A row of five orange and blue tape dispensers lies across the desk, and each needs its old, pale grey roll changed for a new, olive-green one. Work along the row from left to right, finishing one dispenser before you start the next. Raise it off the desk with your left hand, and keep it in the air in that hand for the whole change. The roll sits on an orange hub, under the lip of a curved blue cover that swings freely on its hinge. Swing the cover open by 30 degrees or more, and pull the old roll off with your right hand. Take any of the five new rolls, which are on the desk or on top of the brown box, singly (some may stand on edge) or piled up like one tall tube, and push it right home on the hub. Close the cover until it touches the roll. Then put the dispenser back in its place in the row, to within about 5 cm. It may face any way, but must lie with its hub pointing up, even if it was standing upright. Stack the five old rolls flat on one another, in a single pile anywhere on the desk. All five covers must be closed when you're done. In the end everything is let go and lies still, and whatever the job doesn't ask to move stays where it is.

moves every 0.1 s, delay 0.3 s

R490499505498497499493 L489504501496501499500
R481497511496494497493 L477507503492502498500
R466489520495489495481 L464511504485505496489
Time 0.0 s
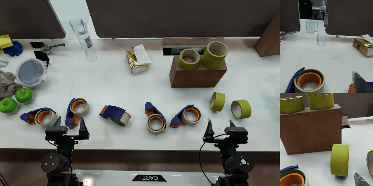C560 R580677316501509600599511498086 L428668317499499600600498501086

R456482526495486493485 L455513506481509495489
R448480530494483492477 L449513506481511495486
R447481532493483492483 L447512507481511496491
R445484532492482492475 L445515506480510497487
R444486531491482492483 L444519505478509496491
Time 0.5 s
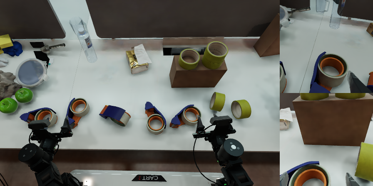C560 R565677323484524596599504515062 L408675319499524597599489504074

R443489529490481492476 L445521504477509495495
R443492528489481491483 L445521504477509495500
R443493528488480491488 L446521502477508495500
R443493527488480491495 L448521501477507494500
R444493526488480491500 L463515499482505495500
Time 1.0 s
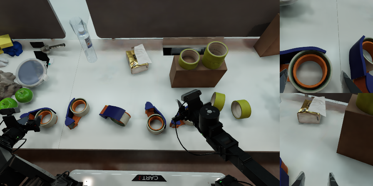C560 R535671341461544581589497545020 L375684323514559580598479498059

R444494525488480491500 L476511498486504496500
R447494523488480491500 L491504498493502497500
R449495520488481492500 L501501497498501497500
R462497513490485493500 L504498498
R474499506492489495500 L503498499
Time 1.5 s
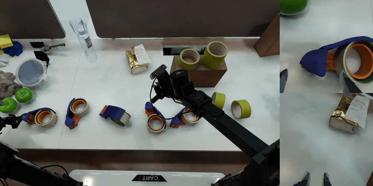C560 R511667355448562559573497569015 L356691324522576561597474498059

R488499500495493497500 L503498500
R496499497498496499500 L503498500
R499498497 L502498500
R498496498 L502498501
R498496498 L501498501
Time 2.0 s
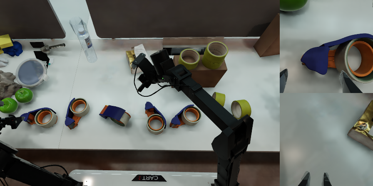C560 R497667361444573540559501581015 L357691323523577560596472498059

R498496498
R499497498
R499498499
hold
hold
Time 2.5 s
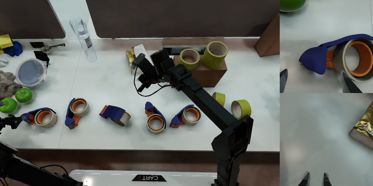C560 R497667361444573540559501581015 L357691323524576560596471497059

hold
hold
L500509504501500502500
L499518507502500503500
L499520510501500503500
L500518511
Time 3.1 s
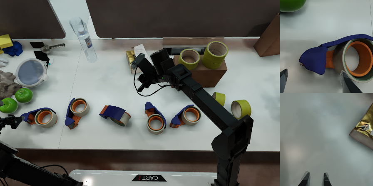C560 R496666361444572540558501581015 L357691324524576560596472497059

L502516511
L502516510
L500510506
L499506501
L498503499499499501460
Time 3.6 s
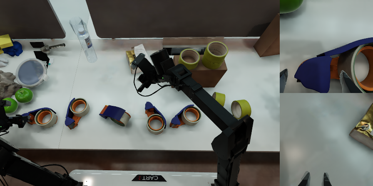C560 R496666361444572540558501581015 L358699328523575562597475495059

L498503499499499501460
L499503499499499501460
L499502498499499501461
L498502499499500501461
L499502499499500501461
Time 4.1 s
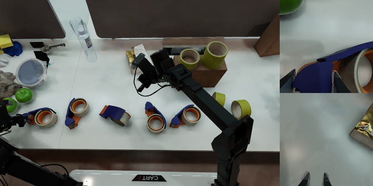C560 R496666361444572540558501581015 L358700329523575562597475495040

L499493499
L499484499
L505480501495496499490
L513477506495493497490
L529470514488485493490
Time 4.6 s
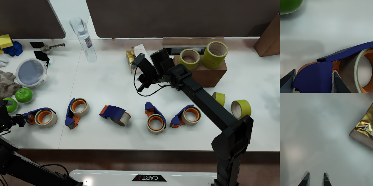C560 R496666361444572540558501581015 L358700329522577560597475497040

L541464519482479489490
L548459521478474487490
L551460520476471486490
L553462516474470486490
L555463516473470486490
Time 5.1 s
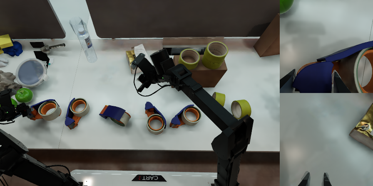C560 R496666361444572540558501581015 L371687336516588544593471524040

L549473510476476488490
L543481504480482490490
L535491500489494493490
L531498499498503496490
L543502505508514498490
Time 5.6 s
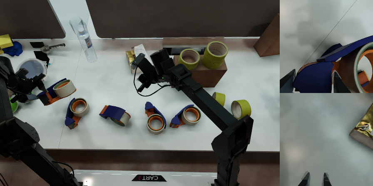C560 R496666361444572540558501581015 L393671345518597515572476565040

L557500513516522499490
L569497521521528499490
L573497524523530498490
L572497524523531499490
L571497524524531499490
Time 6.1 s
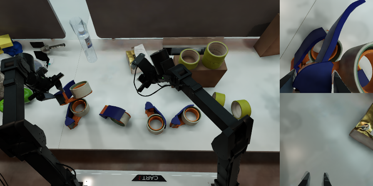C560 R496666361444572540558501581015 L415674348523596518585472545040

L572496523524530499490
L572495523524530498490
L571494523524530498490
L570493523523530498490
L556494519518524498490
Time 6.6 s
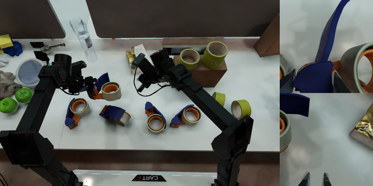C560 R496666361444572540558501581015 L448677356534588534594467491040

L541495514514518498490
L521493509509509497490
L510491505505505497490
L505493502502502497490
L505493501502502497490
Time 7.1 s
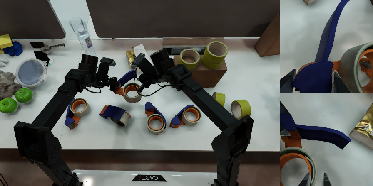C560 R496666361444572540558501581015 L469678363545580540586474456040

L505493502502502497490
L505493502502502497490
L504494501502502497490
L502495501
L501496501
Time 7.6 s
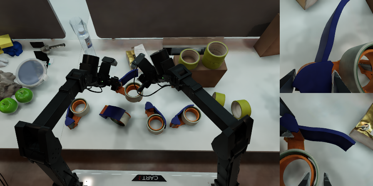C560 R496666361444572540558501581015 L470678363547579540585474454040

L500498500
L500498500
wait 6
R499507501500499500500
R498514502499498500500
R498518503499497501500
R498520503
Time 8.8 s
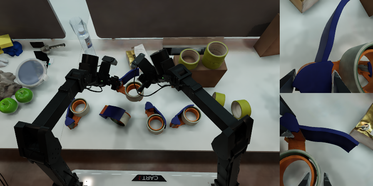C560 R496666361443572540558501581015 L470677364549577541584473452040

R499518503
R500515503
R500514502
R500514502
R500509502
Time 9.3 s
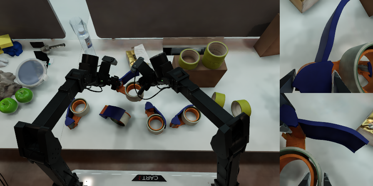C560 R495673361442572537556502583015 L470677364549577541584473452040

R500505502
R501504502499500500485
R501505501499500500485
R501504500499500500494
R501503501500500499494
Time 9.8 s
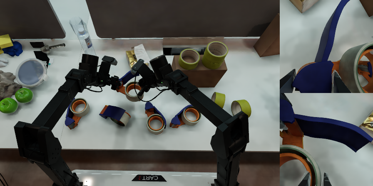C560 R495676361442572537556502583011 L470677364549577541584473452040

R501503500500500499494
R501493500
R502483501
R502475501
R501469501
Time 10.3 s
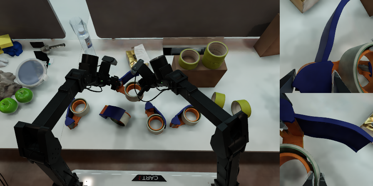C560 R495676361441572537555502583007 L470677364548577541584473452040

R502471500500501500494
R503473499500503500494
R513482500500512500494
R522488502499521500494
R530489503500529500494
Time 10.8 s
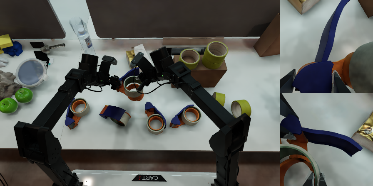C560 R495665362442572537555502583007 L471676364549577541583473452040

R533486505502533501494
R535487505503535501494
R536489505503536502494
R536489504503537502494
R537489504503537501494
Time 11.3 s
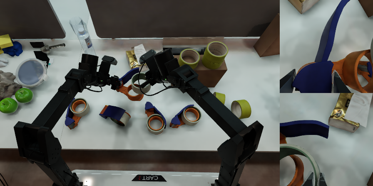C560 R507662362461575554582500558007 L470676364549577541583473452040

R537491502502536501494
R538493501502535501494
R530506501503529501494
R523522501502522500494
R513545500501513500494
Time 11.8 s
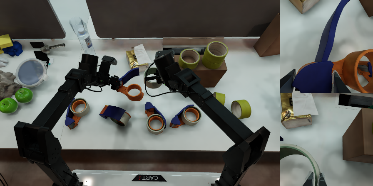C560 R525660364500573568600499502007 L470676364549577541583473452040

R506556502503507500494
R502559503504504501494
R500556506505503502494
R499541506505502502494
R500527506504502501494
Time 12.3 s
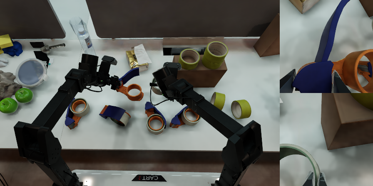C560 R532681362514575565599496484007 L470676364549577541583473452040

R500507506505502501494
R501499505504502501494
R502495504503502500494
R502495503
R502495502
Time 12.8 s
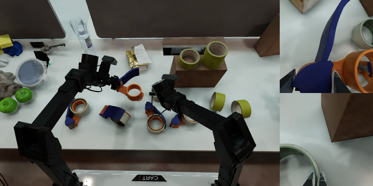C560 R531699363513573567599498483007 L470676364549577541583473452040

R502495502
R502496502
R501496502
R500497502
R500498501
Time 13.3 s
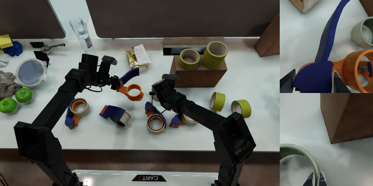C560 R532698363514573567598498482007 L470676364549577541583473452040

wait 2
R500504498499500500494
R499508496498500499494
R499512496
R500516497
R500512498
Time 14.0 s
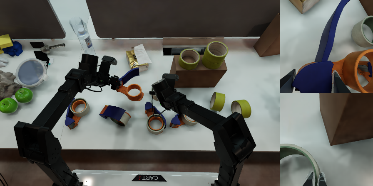C560 R532698363514572568598498481007 L470676364549577541583473452040

R499506498
R499504498
R500504498
R500504498499500500517
R500504498499499500517
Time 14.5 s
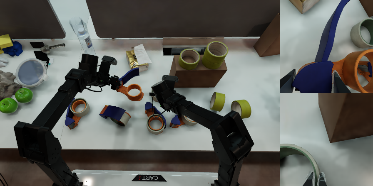C560 R532701363515573567598498481007 L470676364549577541583473452040

R500503498499499500513
R499502499
hold
hold
hold
R499491499
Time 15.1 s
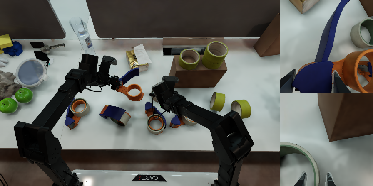C560 R532702363515573567598498481023 L470677364549577541583473452040

R500482499
R504472497500502500500
R508467495501504500500
R519459489501507500500
R529452484501509499500
R535444484501510499500
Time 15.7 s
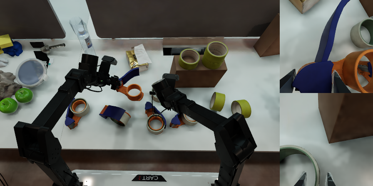C560 R532694362515573566598498480023 L470676364549577541583473452040

R538443486501511499500
R535444495500511499500
R533444504500511499500
R529446516500511499500
R525450524499510498500
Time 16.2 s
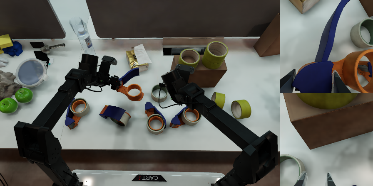C560 R544671357522572565595499469023 L470676364549577541583473452040

R520463525498510498500
R518473521498509498500
R514493512498508498500
R510506505498506498500
R506506501499504499500
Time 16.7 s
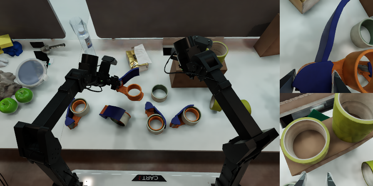C560 R554646369531571563589501455023 L470677364549577541583473452040

R504501501
R504498500
R504498499
R504499499
R504499499
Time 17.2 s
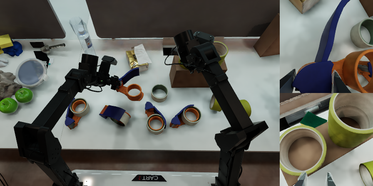C560 R555647371535572560587499451023 L470677364549577541583473452040

R503498499
R502498500
hold
hold
hold
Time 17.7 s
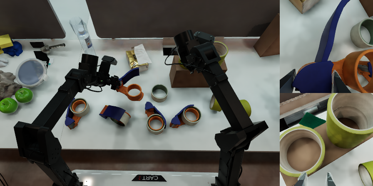C560 R556647371536572559586498450023 L470677364549577541583473452040

hold
R505506506
R509511513501500500500
R514518522503500500500
R515520527504499501500
R510517521503498501500
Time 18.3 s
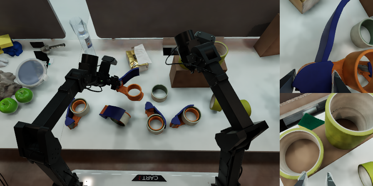C560 R559649373537572559586498448023 L470677364549577541583473452040

R504513514503497501500
R497513507501497501500
R495511504501498502500
R497505502
R497500501
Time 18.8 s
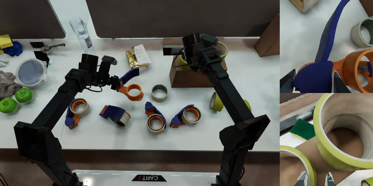C560 R565658380539570560585498448023 L470677364549577541583473452040

R497499500501498501477
R497498500501498501477
R498499500500498501490
R498499500500499501491
R498499500500499501491
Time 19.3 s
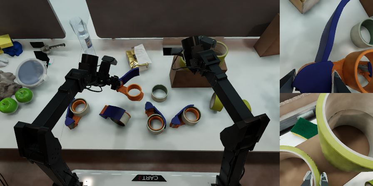C560 R564660381538570561585499448010 L470677364549577541583473452040

R498499500500499501491
R498490500500498501491
R499481500500497501491
R495483500501494500491
R490492498500490499491
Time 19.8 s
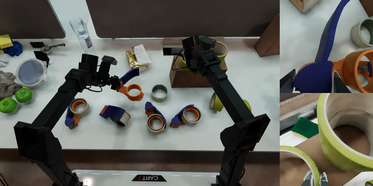C560 R564659381536570561586500450010 L470677364549577541583473452040

R474497494499481499491
R459495491500474500491
R446496489501468500491
R443499489501467500491
R443501489501467500491
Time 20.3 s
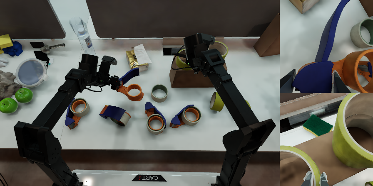C560 R555655378521571567595500470010 L470677364549577541583473452040

R442501488501466500491
R441502487501466500491
R441502486501466500491
R441503486501466500491
R441506486500466500491
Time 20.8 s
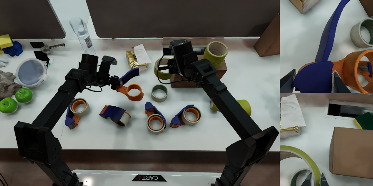C560 R532656372487572568598501518010 L470677364549577541583473452040

R443507486500466500491
R445508485500466500491
R458509488500472500491
R469511490499478500491
R484514494499486500491
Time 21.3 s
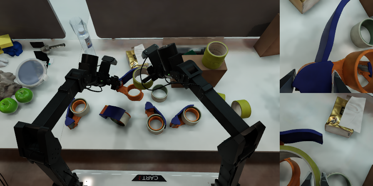C560 R505658365454572552576501565010 L470677364549577541583473452040

R492518497499491500491
R496512499500495501491
R497505501
R497501501
R497499501
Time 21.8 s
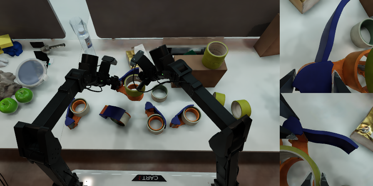C560 R496663361443574537556502583010 L470677364549577541583473452040

R497499500
R498499500
hold
hold
hold
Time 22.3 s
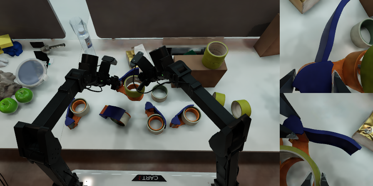C560 R495664361442573536555502584010 L470677364549577541583473452040

hold
R499503502
R499505503
R498507504
R499507504
R499506502
R500503501
R500505500
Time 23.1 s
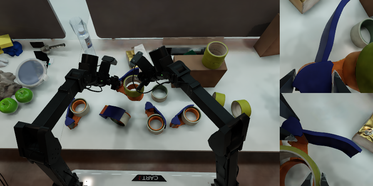C560 R494666362441572536555502584010 L470677364549577541583473452040

R500508500
R500507500
R500505500
R500506500
R500505500
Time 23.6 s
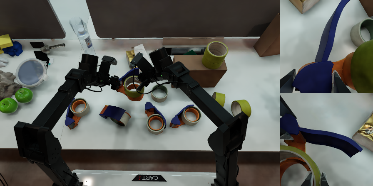C560 R495668363441573536555503584010 L470677364549577541583473452040

R501505500
R502507500 L502498500
R503509500 L502498500
R503510500 L503498500
R504513500499502497491 L504498500
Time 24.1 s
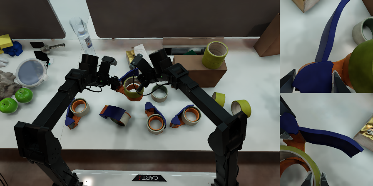C560 R494670363440571536554503584010 L470677364547578541584475452040

R504514499499502497491 L503497500
R505515499499502496491 L503497500
R505518499499502496491 L504497500
R505518500499502495491 L503497500
R502510502 L497502500500499503490
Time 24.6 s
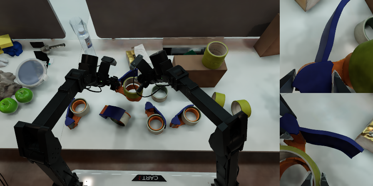C560 R493671363438569536554504584010 L469678364547578541584474453040

R500507502 L495503500500499503490
R500508501 L496503500500499503490
R501506501 L497502500
R502505501 L498501500
R502504500
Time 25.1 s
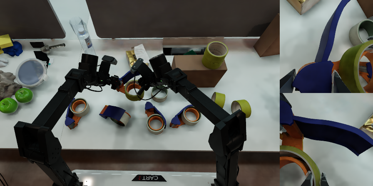C560 R494676362441572536555503584010 L471676364549577541583472452040

R502504500
R503504501
R503503501
R502503501
R502502501
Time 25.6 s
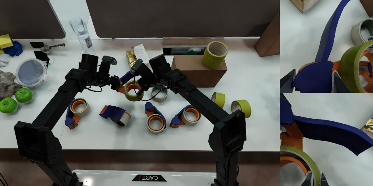C560 R494677362440572536554503584010 L470677364548577541584473452040

R502502500
R502502500
R501502500
hold
hold
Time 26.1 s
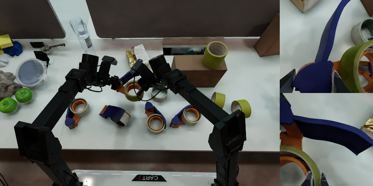C560 R494677362441572536555502584010 L470677364548578541584473452040

R501501500499500500514
R501501500500500500514
R500501499499500500511
R498500498
R499500498
R499500498
R499500498
